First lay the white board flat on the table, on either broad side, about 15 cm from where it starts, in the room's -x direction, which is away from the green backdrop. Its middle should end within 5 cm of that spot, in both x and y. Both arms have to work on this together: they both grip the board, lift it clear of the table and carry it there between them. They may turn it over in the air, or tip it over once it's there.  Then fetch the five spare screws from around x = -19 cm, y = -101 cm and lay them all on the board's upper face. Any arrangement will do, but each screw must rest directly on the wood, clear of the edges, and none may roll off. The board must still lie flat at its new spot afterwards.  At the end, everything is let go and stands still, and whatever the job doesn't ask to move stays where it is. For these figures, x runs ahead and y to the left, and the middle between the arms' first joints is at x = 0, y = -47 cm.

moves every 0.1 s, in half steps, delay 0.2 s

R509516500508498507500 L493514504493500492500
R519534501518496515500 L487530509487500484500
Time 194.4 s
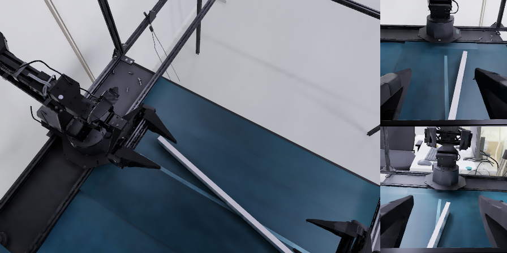C568 R488661297588497453453494412063 L560669255414507550550497586063

R532560505532496528500 L479550512476502472500
R542570506538494536500 L474558515469502465500
R544580517544494542500 L475566512464504460500
R539586522546496546500 L477572508462504457500
R529586527547498547494 L483574502461504455494
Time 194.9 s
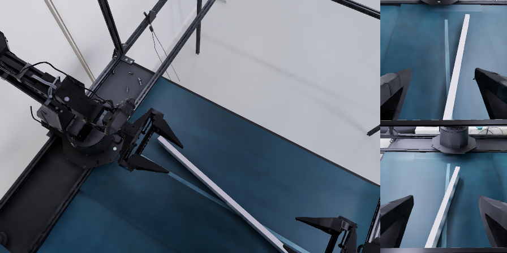C568 R493677297586528458455504411063 L557683257420537548551500586063

R522584531543500549494 L487574498461504455494
R513580536540502551494 L493570492461504455495
R506578540538502552500 L499566489463506454500
R498570542535504551500 L504562486463506454500
R490566544534506554500 L508560482465506453500
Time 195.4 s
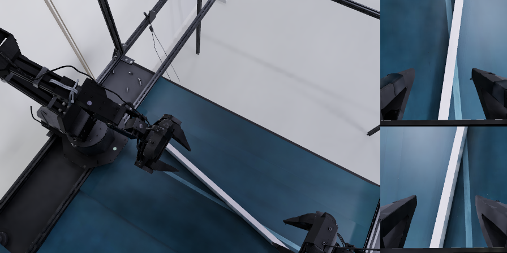C568 R496701305561575476448515416056 L558704256447579531557506582056

R484558545531508556500 L513554479465508453500
R479554548528508555500 L517548477466508450500
R473544547524508555495 L520540475468508451495
R468538545522508556495 L522534474469508453495
R473524538516506546500 L520522478477506462500
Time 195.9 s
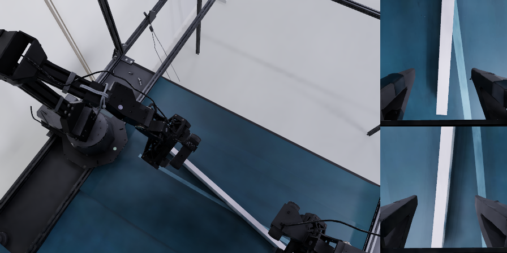C568 R489716314520598493437508423052 L564718252485599509564503577053

R480514529510506535500 L514512483482504471500
R494500517505504518500 L503500489490502485500
R501494511501500506500 L496492493
R506490503 L492488498
R508490502 L491488500
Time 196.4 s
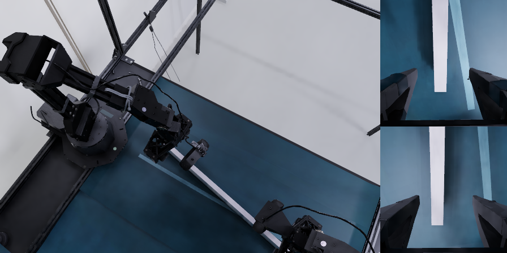C568 R485720319499600500433499426051 L567722249503600497566500575051

R508490502 L493490499
R510490501 L491488500
R510490501 L491488500
R508490502 L491488500
R510488501 L491488500
R509488500 L493488499
R509488500 L491488500
R507490501 L491488500
R507490501 L493488499
R507490501 L491488500
R507490501 L493488499
R508508502500502496494 L489506501502500504494
R510528506500502496494 L487526501502500504494
R506550511499502498490 L488546502502500504490
R502560512500502500493 L489558501502500504493
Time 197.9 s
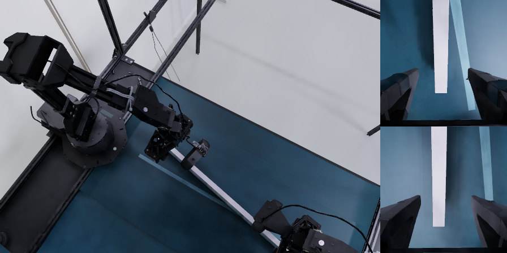C568 R486724319500600499433500426044 L566725250503600498566500575045

R501552513500502500493 L493550499501500502493
R501542511 L493538499
R499522507500502500462 L496518497501500502462
R498508505500500500463 L497504495501500502464
R497500504500500500478 L499496494501500502479
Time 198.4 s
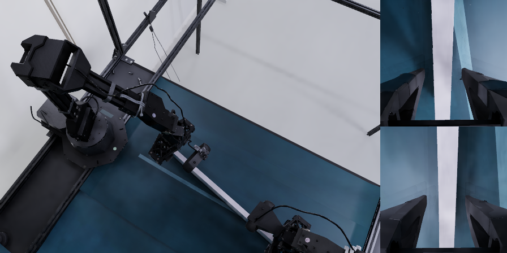C568 R487733321500600499432499427022 L565735250503600498566500575022

R497498504501500497486 L500496496501500502486
R498498505500500500486 L498496496501500502486
R497498504500500500486 L499496494501500502486
R497498504 L498496496
R497498504 L498494496
R497498504 L499496494
R498498505 L497496495
R497498504 L497496495
R497498504 L497496495
R497498504 L499494494
R497498504 L499494494
R497498504 L498494496
R497498504 L497494495
R497498504 L495494496
R497498504 L497494495
R497498504 L497494495
R498478505 L498474496
R498458505 L498454496
R513442527489500509490 L512436521491498512490
R527436549480500518490 L527430540479498521490
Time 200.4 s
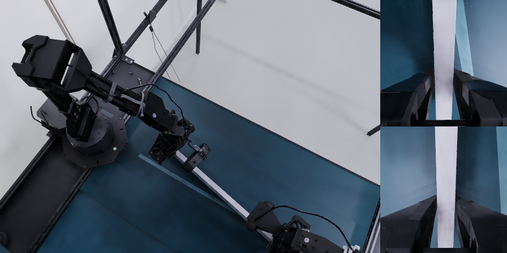C568 R487730321499600498432498427015 L565732250501600497566501575015

R542450575471498525490 L542444568471500530490
R548468583465498531490 L546460575466502533490
R551486588462498535490 L545476578463504536490
R549492589463498536490 L545486581461502537490
R548502590463498536490 L545496582461502537490
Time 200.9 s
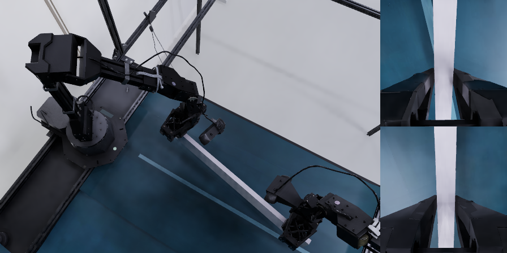C568 R495723334480595477434470431015 L573724264482595476563530572015

R548508590462498535490 L545502582460502536490
R540524576468498529490 L537518571467502532490
R532536562474498523490 L532532558473502526490
R520538539486500512490 L518534533485502515490
R513532523495500503490 L509530516495500507490
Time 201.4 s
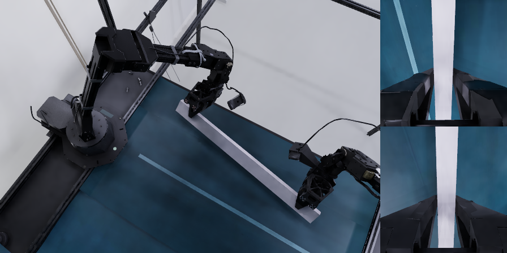C568 R504730351457577453447437444015 L582730280459577452552563557015

R507518512 L501516506
R504510511 L502508504
R504504511 L500498504
R506502511 L501496502
R504502511 L502496504
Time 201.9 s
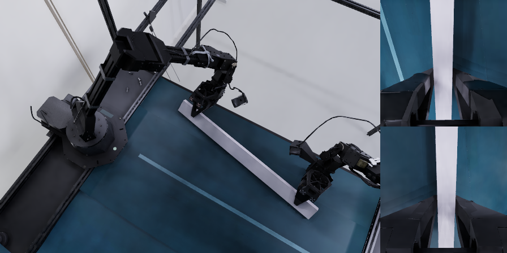C568 R505734352456576452448435445015 L582735281457576450551565556015

R504502511 L502496504
R506502511 L502494504
R506502511 L502494504
R506502511 L500494504
R506502511 L501496502
R506502511 L502494504
R504502511 L502496504
R504502511 L501494502
R506502511 L502494504
R506502511 L501494502
R506502511503500496516 L500494504504498503516
R506502511503500496516 L500494504504500503516
R504500511503500496513 L501494502501500502513
R505492502 L500490500
R507490501 L498488501
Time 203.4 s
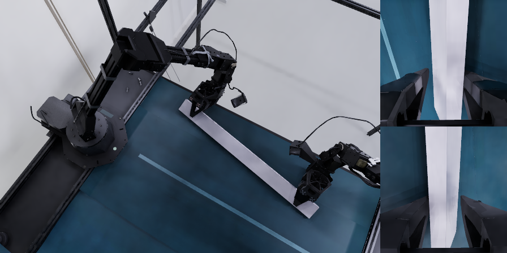C568 R505735354456576453448435444029 L582736281458576451551565556030

R506490499 L498488501
R506490499 L499486503
R507488501499500498508 L502484504502500504508
R508486502499500498508 L503482505502498504508
R514484508499500498507 L509480511502500504507
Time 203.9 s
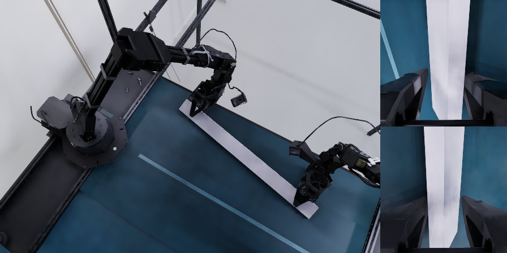C568 R504736354456576453449435444032 L582736281458576450551565556033

R522482515 L511478519
R528476521 L516474525
R530470525 L521468530
R526446522 L516446525
R520424519 L509422520
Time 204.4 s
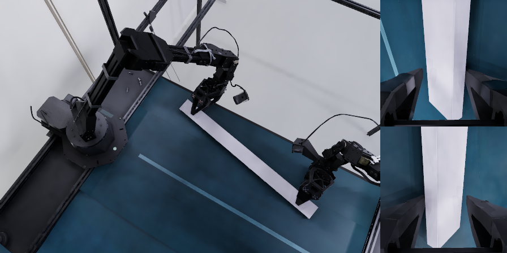C568 R507733357455575452449434444039 L586734284458575450551566555040

R499394530507496487500 L495400507515498498500
R485368547512494480500 L485382502528498496500
R460354563517490472500 L473382488538496495505
R437360564519488471500 L465388474543494495505
R414376559522486470494 L460404460548494496507
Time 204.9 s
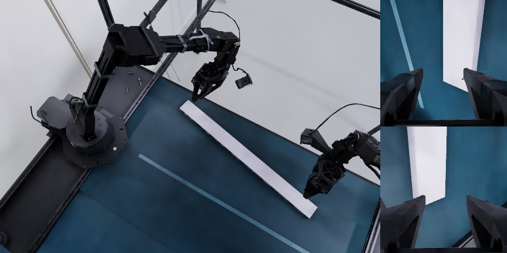C568 R503713366463582455446442439039 L584716284461583460553556564043

R398390554526486469494 L459416454554496498500
R383406544531486469494 L459422447557498503506
R375418535533486473500 L463424445558498507500
R367432519536486473495 L467426440558498514507
R363444509538486477500 L471428439559498520505
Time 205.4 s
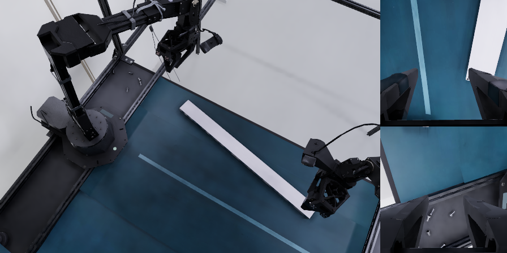C568 R482695377484593468444465425032 L577703276464593490553529579052

R369458499538488481500 L476430440555498525506
R378472490537488484500 L482434443549498527500
R406486483531490490500 L487448452539498524505
R430492484524492494500 L490460462530498522500
R463498491514496497500 L495478478517498514500
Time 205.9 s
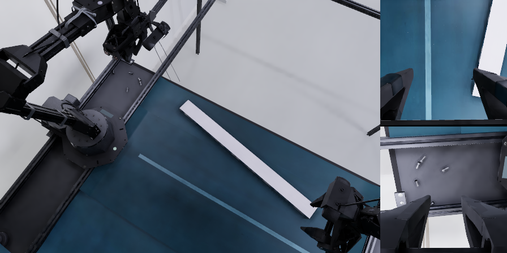C568 R452686377499600496450496414029 L572689264449582526550503587061

R485500497 L497488490508498507500
L498492496
L499494498
L497492499
L496492497
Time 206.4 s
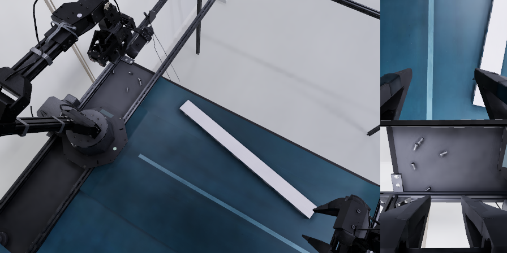C568 R449686376500600500451500413029 L572687262446578530549500587062

L496492497
L498496496
L496492497
L496494497
L496494497
L496494497
L497492499
L497494499
L497494499
L496494497
R500520516 L497494499
R499544530500498500500 L497494499
R491584553501492502490 L497494499
R487612567501490502490 L497494499
R484632575503490501494 L497494499
R484640575503492501500 L497494499
R485638556502494504500 L497496499
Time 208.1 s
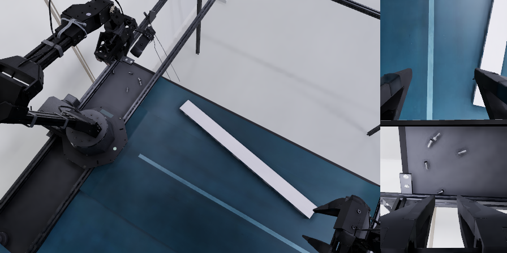C568 R448706390501600503456503410019 L572687262446578530549500587062

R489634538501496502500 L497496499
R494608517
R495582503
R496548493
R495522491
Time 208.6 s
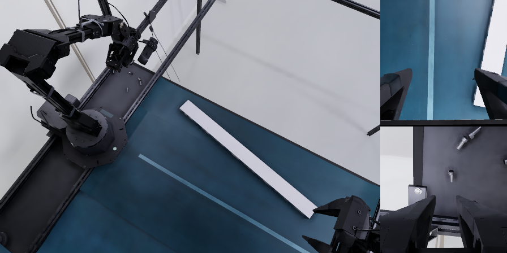C568 R447729398501600505459505409019 L572687262445578530549500587062

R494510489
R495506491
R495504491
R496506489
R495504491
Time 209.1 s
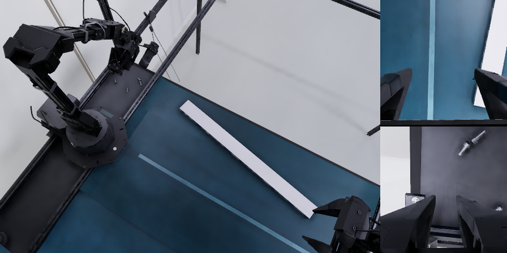C568 R447731398501600505459505409019 L572687261445578530548500587062

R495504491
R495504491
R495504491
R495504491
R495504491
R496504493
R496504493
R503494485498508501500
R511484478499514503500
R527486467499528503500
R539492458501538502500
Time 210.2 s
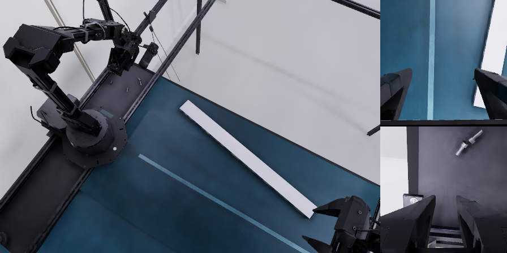C568 R447730397500600504456504410019 L572687262445578530549500587062

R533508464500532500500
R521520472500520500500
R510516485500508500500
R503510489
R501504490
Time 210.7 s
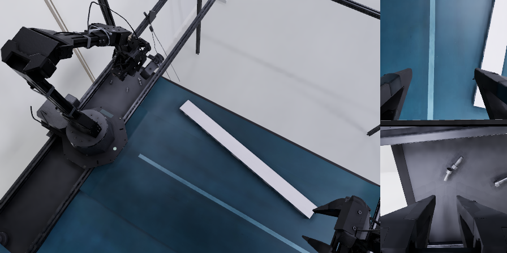C568 R452731392501600505441504420019 L572687262445578530549500587062

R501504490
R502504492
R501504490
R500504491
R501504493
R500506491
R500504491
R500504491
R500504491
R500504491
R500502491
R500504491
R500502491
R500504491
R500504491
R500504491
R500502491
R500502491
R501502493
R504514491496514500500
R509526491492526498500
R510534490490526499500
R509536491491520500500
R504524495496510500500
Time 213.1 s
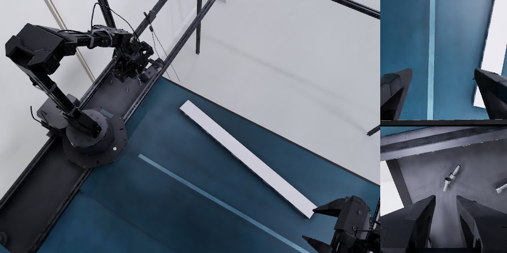C568 R454735391501600501431502427019 L572687262445578530549500587062

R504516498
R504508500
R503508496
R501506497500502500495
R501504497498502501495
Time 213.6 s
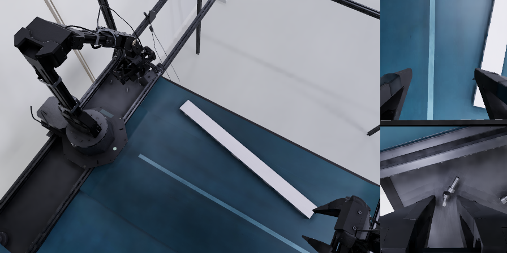C568 R454739390501600499428500430019 L572687262445578530549500587062

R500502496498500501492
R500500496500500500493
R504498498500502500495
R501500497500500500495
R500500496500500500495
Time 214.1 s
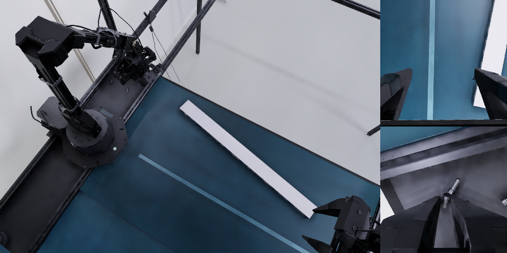C568 R454739390501600499428500430006 L572687262445578530549500587062

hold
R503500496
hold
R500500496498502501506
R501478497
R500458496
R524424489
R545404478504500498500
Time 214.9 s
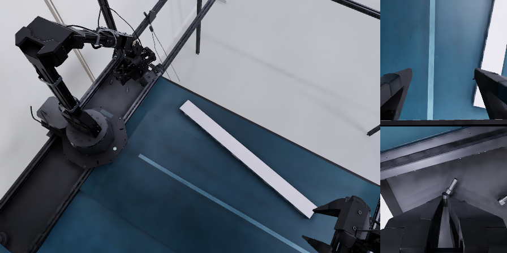C568 R454736389500600497429498430002 L572687262445578530549500587062

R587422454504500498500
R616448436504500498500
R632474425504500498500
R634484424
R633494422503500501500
